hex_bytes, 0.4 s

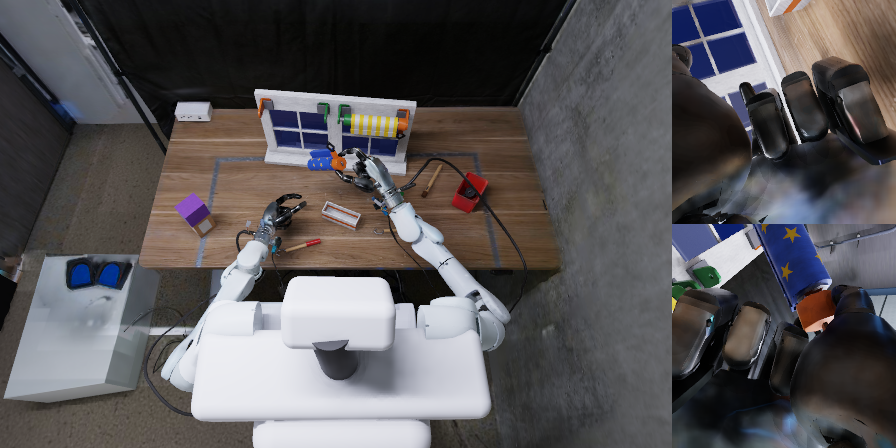R -4 977 705, -98 2 22, -18 49 -85, 36, tips -24 -139 245, -23 -187 246, -5 -142 145, 20 -138 143, 37 -147 131. L -136 1174 693, 92 1 40, -32 61 73, 51, tips -47 136 233, -47 198 231, -20 155 132, 0 156 130, 15 166 116. Camera 1308, -1 89 46, 100 2 0

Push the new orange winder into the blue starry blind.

76B8497B47148B86BFDD780080080080080080080080080080080080080080080098B6A2965A445522EF6E2800800800800800800800800800800800800800800800
